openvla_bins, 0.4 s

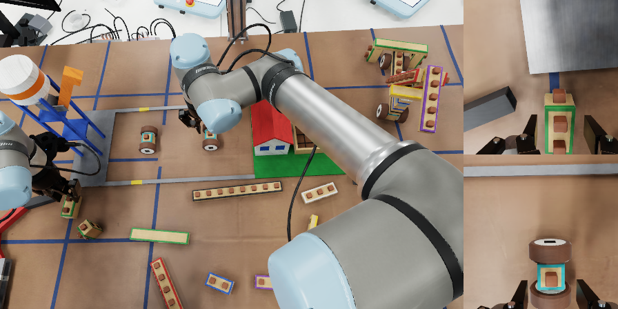R -67 -73 863, 5 41 91, 100 -5 -3, 48. L -457 122 833, 5 56 83, 100 2 -7, 48. Camera 828, -5 -41 -91

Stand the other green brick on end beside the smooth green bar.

128 128 128 128 128 128 141 128 130 132 128 128 128 138
